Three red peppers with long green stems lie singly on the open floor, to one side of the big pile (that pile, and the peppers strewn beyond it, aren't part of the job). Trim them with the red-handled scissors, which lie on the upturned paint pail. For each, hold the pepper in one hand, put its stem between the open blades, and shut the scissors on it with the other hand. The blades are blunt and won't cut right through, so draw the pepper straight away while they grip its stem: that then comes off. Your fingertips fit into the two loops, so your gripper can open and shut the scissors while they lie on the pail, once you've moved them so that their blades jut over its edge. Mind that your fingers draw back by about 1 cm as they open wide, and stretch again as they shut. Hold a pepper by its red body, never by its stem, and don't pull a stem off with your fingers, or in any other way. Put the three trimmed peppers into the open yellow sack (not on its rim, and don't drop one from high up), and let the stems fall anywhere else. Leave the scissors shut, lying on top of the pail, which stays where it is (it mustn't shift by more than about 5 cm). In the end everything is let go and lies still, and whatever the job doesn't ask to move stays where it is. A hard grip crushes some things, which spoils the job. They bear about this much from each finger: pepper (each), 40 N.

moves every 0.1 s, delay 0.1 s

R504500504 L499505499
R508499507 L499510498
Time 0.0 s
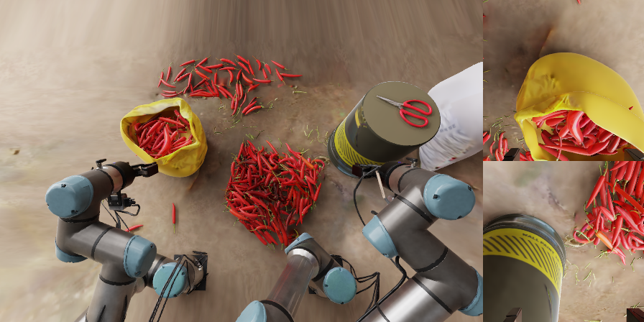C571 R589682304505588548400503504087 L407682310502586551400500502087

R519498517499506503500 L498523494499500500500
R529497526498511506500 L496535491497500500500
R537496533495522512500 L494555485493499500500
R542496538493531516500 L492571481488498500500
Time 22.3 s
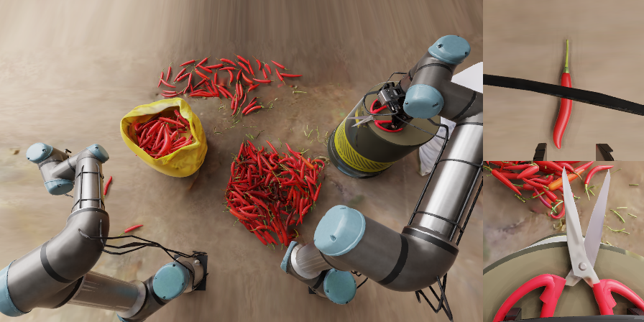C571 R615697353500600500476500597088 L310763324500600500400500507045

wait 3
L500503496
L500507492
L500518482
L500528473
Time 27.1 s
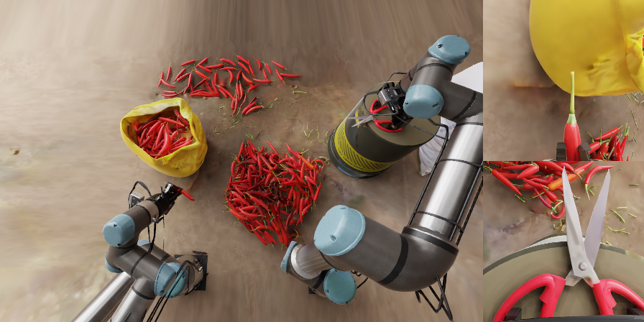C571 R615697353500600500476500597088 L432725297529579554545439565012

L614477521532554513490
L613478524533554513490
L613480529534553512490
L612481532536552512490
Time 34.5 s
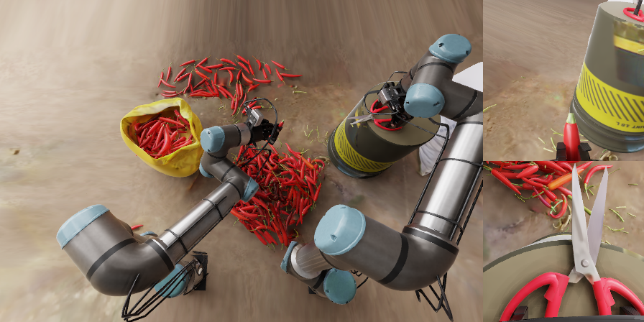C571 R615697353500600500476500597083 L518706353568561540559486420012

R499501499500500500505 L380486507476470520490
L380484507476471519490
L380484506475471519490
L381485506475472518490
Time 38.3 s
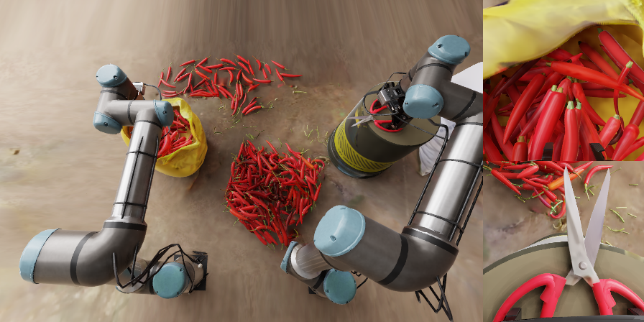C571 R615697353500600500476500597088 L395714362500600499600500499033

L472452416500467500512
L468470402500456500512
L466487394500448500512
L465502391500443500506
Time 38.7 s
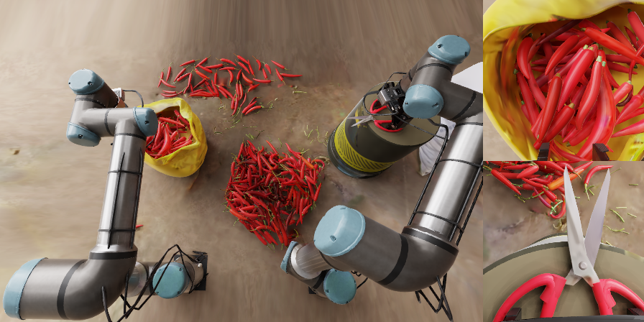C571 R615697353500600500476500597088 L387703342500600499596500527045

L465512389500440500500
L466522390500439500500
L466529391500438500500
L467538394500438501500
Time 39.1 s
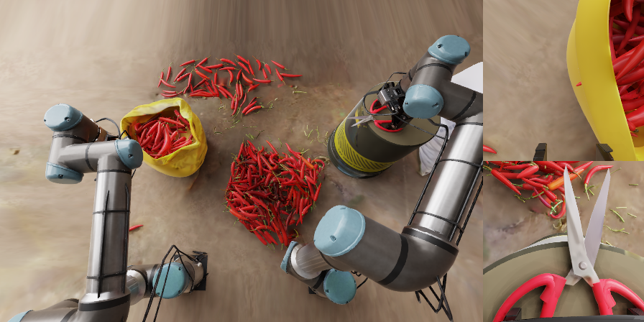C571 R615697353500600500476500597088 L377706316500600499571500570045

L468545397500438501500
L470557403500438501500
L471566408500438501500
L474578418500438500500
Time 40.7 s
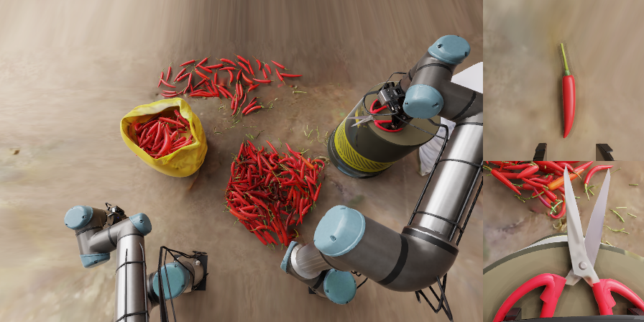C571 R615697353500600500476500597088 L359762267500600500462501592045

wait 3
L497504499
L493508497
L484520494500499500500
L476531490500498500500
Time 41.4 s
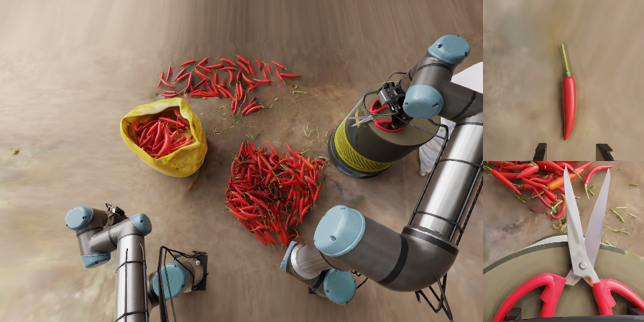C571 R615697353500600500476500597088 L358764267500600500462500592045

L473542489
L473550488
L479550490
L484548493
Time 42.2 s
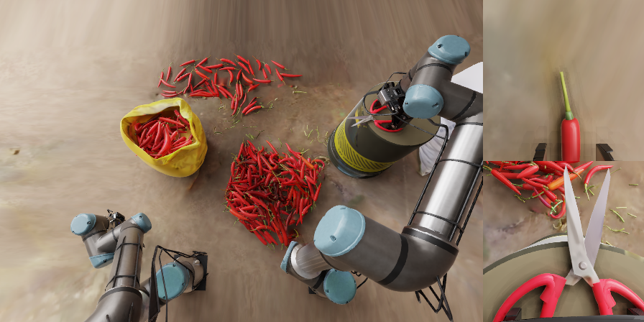C571 R615697353500600500476500597088 L350783263500600500460500592045

L499506500500499500460
L500503500500499500460
L500501500500500500461
L500501500500500500469
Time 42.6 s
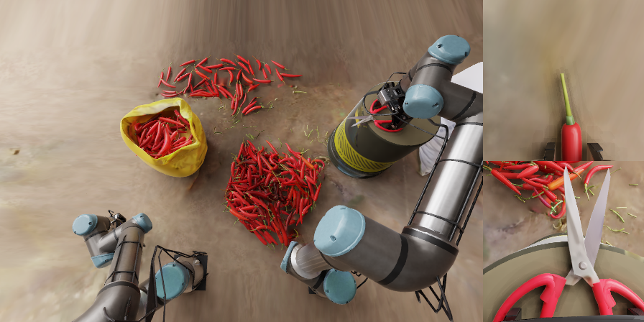C571 R615697353500600500476500597088 L349784263500600500459500591022

L500500500500500500478
L500500500500500500485
L500500500500500500485
L500495500500500500485
L501489501
L506475503
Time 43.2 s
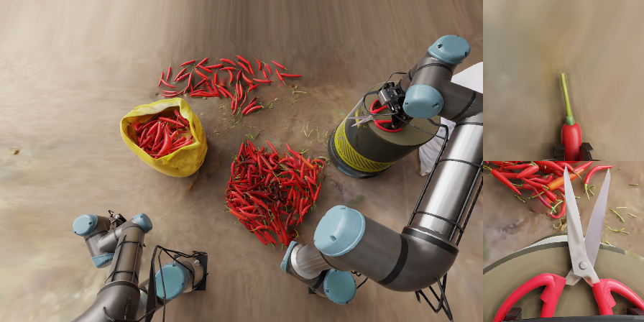C571 R615697353500600500476500597088 L350784263501600500459501591015

L510462506
L526447513502503501490
L540437518503506501490
L557433525506512502490
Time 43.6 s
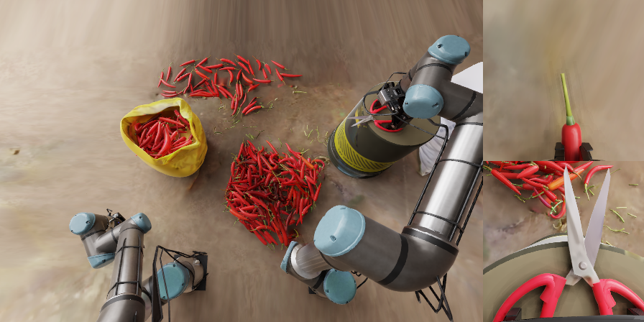C571 R615697353500600500476500597088 L353775265500600500460500592015

L571433531508517502490
L582437535511525503490
L589442538514531504490
L594448539517538504490
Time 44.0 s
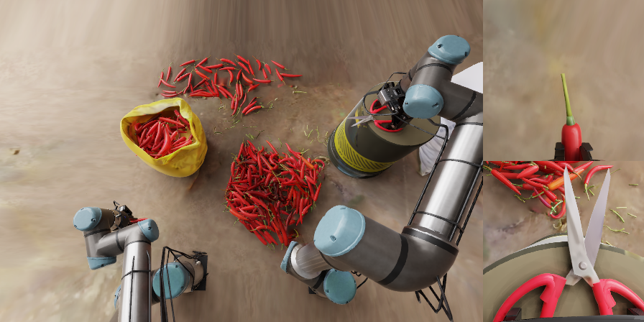C571 R615697353500600500476500597088 L371759272499600508475492597015

L597453539519544505490
L599457540521548506490
L600460541522550506490
L602462542523551506490
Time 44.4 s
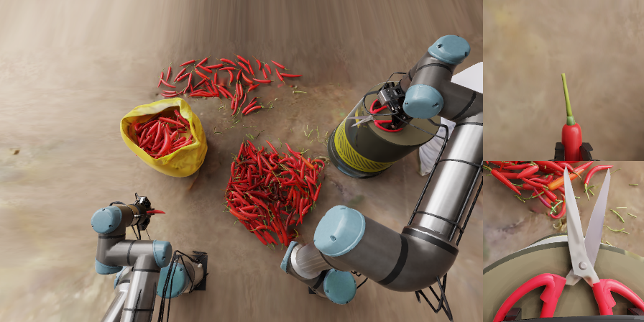C571 R615697353500600500476500597088 L394747282501597524512476596015

L603464542523551506490
L604466542524552506490
L605467543525552506490
L606469543526552506490
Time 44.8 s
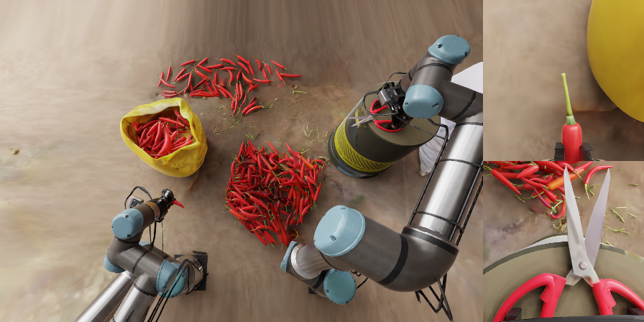C571 R615697353500600500476500597088 L419739291510591540552461576015

L607470543526551506490
L607471542527551506490
L607472542528550506490
L607473542529550505490
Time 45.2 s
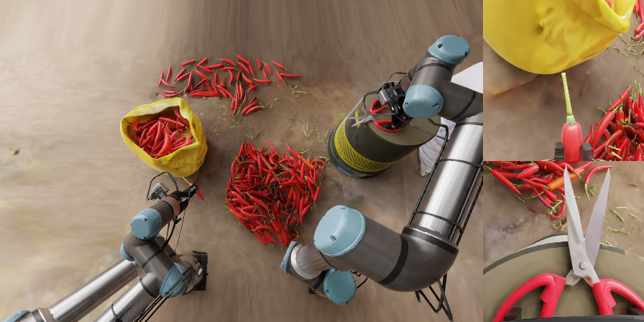C571 R615697353500600500476500597088 L445732301527581551578451537015

L607474542530550505490
L607474542531549504490
L607475542531549504490
L607473542533548503490
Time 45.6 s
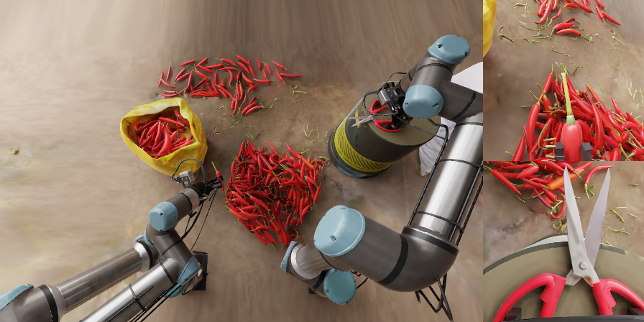C571 R615697353500600500476500597088 L471726311547569555586450490015

L607474542534547502490
L607474543535546501490
L607475542535545500490
L607476542536544498490
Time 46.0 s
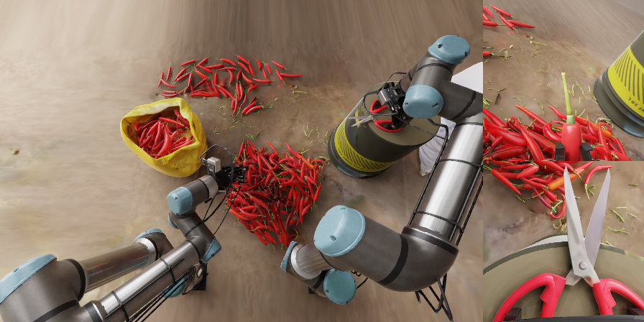C571 R615697353500600500476500597088 L497719320568555549573459445015

L606476542536543497490
L606477541535541495490
L606478541534538494490
L606479540530533494490
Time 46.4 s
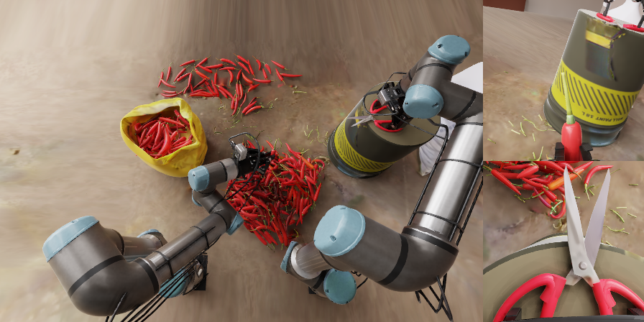C571 R615697353500600500476500597088 L524713329585540535546478414015

L606480540526528494490
L603481538521521495490
L601482536516516496490
L592485532511511497490
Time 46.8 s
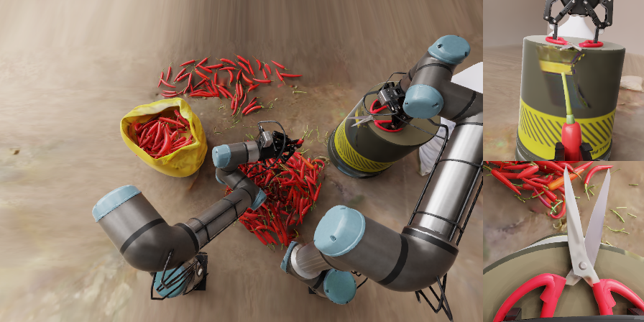C571 R615697353500600500476500597088 L549708338593529522525495403015

L585488528507507498490
L572491523504504499490
L561493518
L546495513
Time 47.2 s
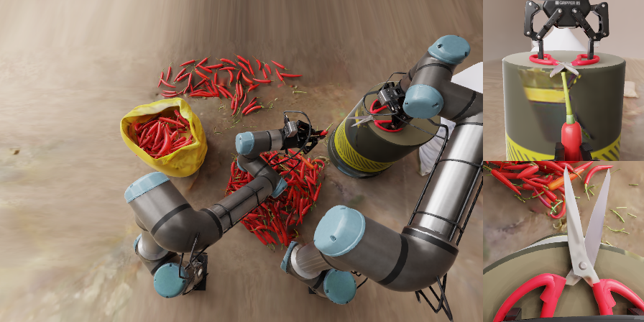C571 R615697353500600500476500597088 L569706343595526518519500402015

L535497509
L522498505
L514499503
L508499502
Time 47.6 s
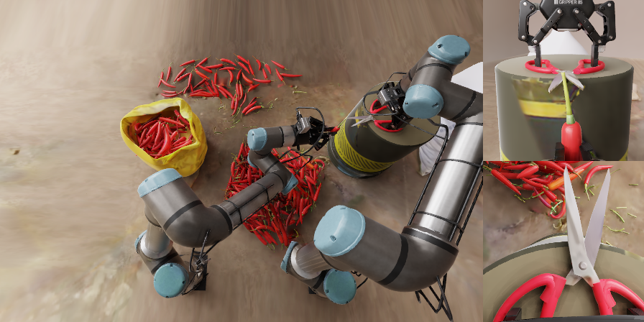C571 R615697353500600500476500597088 L577705345595526518519500402015

L504499501
L502500500
L501500500
hold
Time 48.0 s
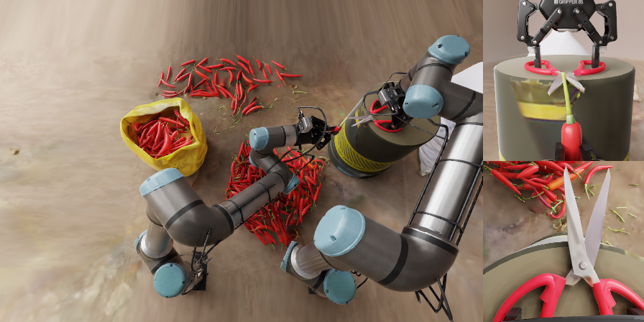C571 R615697353500600500476500597088 L578705345595526518519500402015

hold
L504500501
L507500502
L516500505
L523501507
L526501508
L527501508
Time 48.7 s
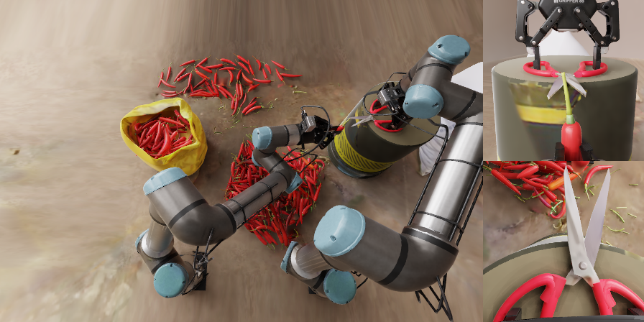C571 R615697353500600500476500597088 L582705346595526518519500402015

R500497500500500500488 L522501506
R500493500500500500488 L518500505
R500492500500500500473 L511500503
R500491500500500500473 L507500502
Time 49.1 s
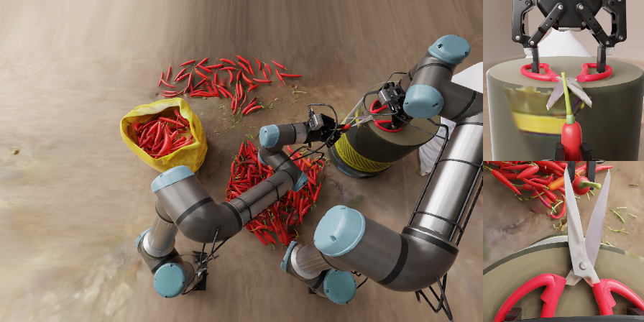C571 R615696353500600500476500597082 L587705348595526518519500402015

R500493500500500500466 L503500501
R500495500500500500472
R500496501500500500460
R501498501500500500460
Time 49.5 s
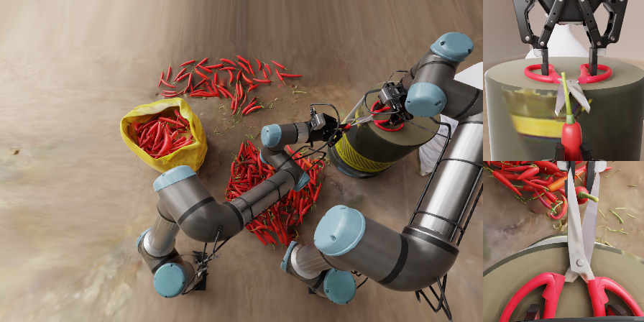C571 R615695353500600500476500597054 L588705348595526518519500402015

R501499500500500500460
R500499500500500500460
R500500500500500500460
R500500500500500500460
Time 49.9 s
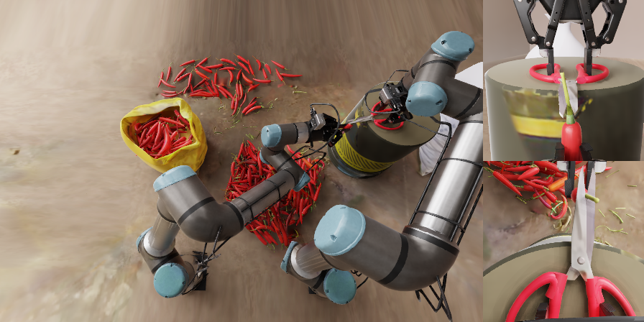C571 R615694353500600500476500597045 L588705348595526518519500402015

R500500500500500500460
R500500500500500500460
L500502500
L499504500
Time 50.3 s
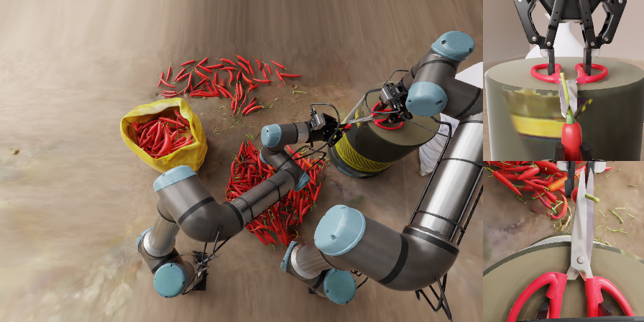C571 R615694353500600500476500597044 L588705348595526518519500402015

L498508500
L497512499
L494515499
L490517498
L475515495
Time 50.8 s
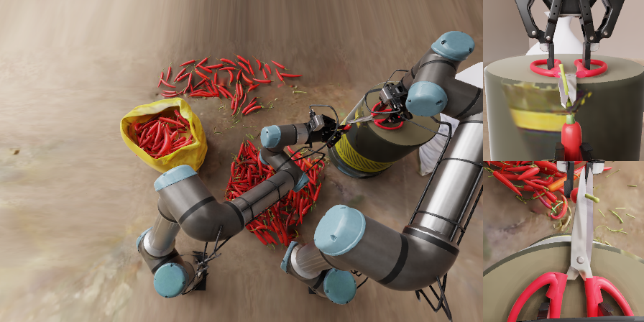C571 R615694353500600500476500597043 L587708348595526518519500402015

L461514492
L437508492498498502490
L418499492497496503490
R500501500500500500514 L401494496493490507490
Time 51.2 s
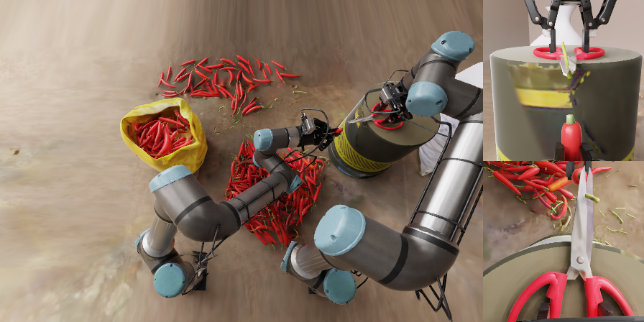C571 R615694353500600500476500597043 L576712346594527519519499402015

R500503500500500500509 L390491499490486510490
R500504500500500500523 L383490501486480515490
R500506500500500500523 L379489503482475518490
R500507500500500500535 L377489504480472521490
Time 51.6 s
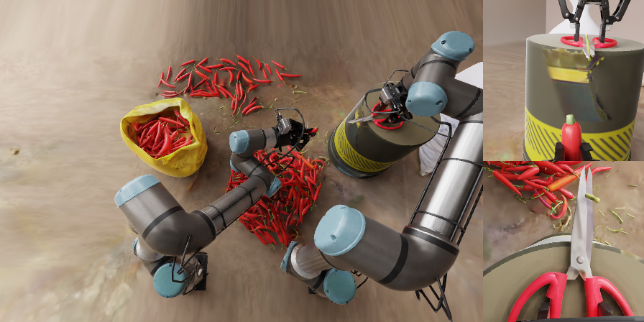C571 R615695353500600500476500597055 L550709348588538527532493405015

R500507500500500500523 L376489505478469522490
R500507500500500500529 L375489505477469522490
R500506500500500500522 L375489505476468522490
R500500500 L374488504475468522490
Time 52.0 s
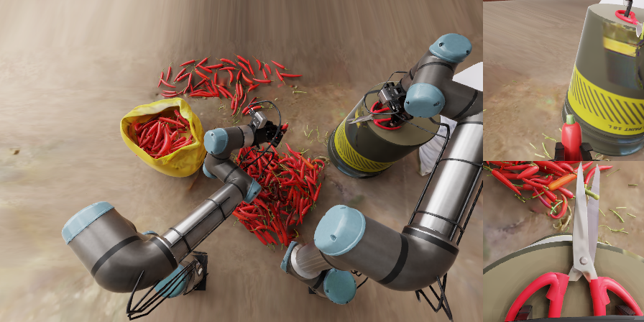C571 R615696353500600500476500597078 L521707351571559538556486419015

R500495499500500500496 L374488504475468522490
R500493499500500500478 L375485504474469521490
R500491499500500500473 L375485504474469520490
R500493500500500500460 L375486504473470519490
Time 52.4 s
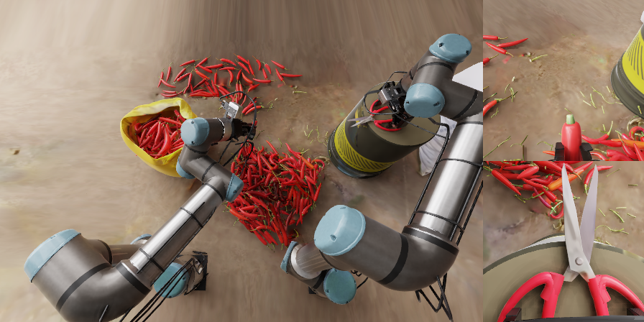C571 R615696353500600500476500597081 L492705353547579539578484440015

R500495500500500500467 L375487503473470519490
R500497500500500500460 L375489503473471518490
R500498500500500500460 L375491503472471518490
R504499501500500500460 L375497503472472517490
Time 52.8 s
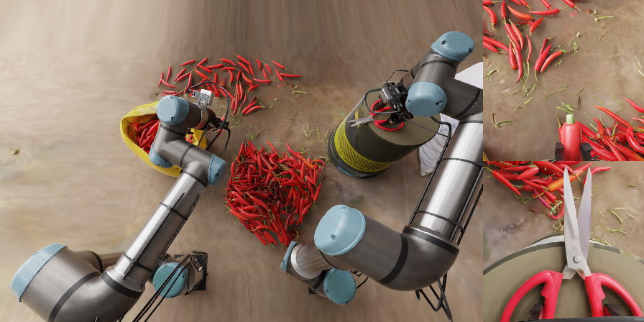C571 R615694353500600500476500597048 L462702356524593529593487464015

R508499502500500500460 L376500503472473516490
R520500505500500500461 L377508503474476514490
R531500508500500500461 L378514503477479512490
R544500513500500500461 L386525503482485508490
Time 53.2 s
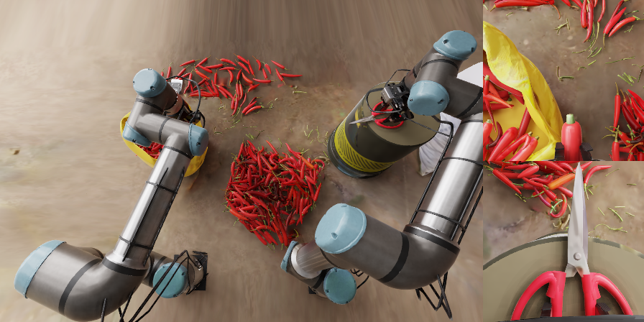C571 R618694354500600500476500597039 L433703358506599511599495487015

R555500516 L393534504487489506490
R557500517 L412544503492493503490
R557500516 L428551503495496502490
R547500513 L449552502498498501490
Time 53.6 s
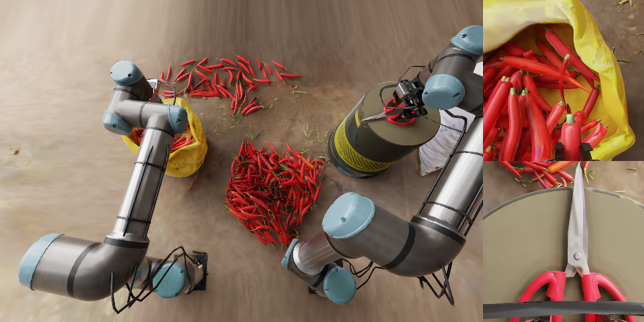C571 R630694357500600500476500597039 L409711360501600501600499497015

R537500510 L465551501
R524500506 L479541500
R514500504 L488533500
R507500502 L493521500
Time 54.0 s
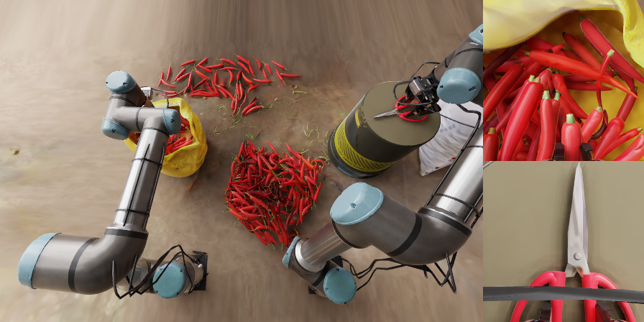C571 R639694359500600500476500597039 L401723361500600500600500497015

R504500501 L496513500
L498507500
L498504500
L499502500
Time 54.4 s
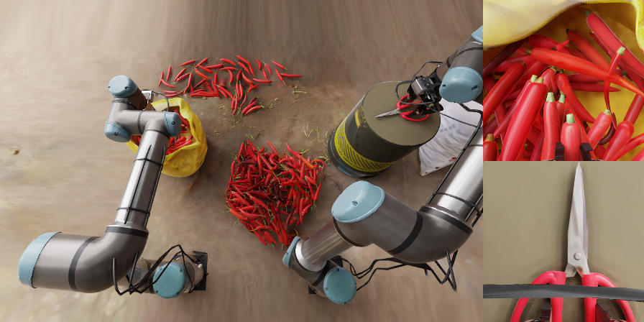C571 R640694359500600500476500597039 L400726361500600500600500497015

hold
hold
hold
hold
R499501500500500500514 L500499500500500500517
